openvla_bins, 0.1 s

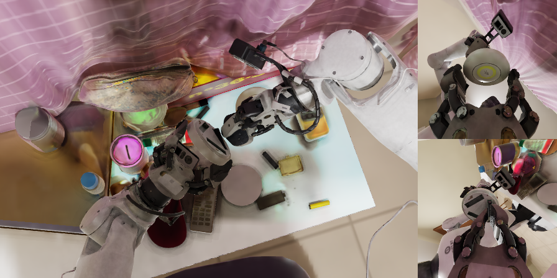R 30 -12 1056, -80 43 43, 53 15 84, 4. L -2 9 1046, 71 -63 -32, -71 -64 -29, 91. Camera 1288, 0 -21 -98

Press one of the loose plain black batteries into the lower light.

127 129 129 128 128 128 8 128 128 128 128 128 128 116
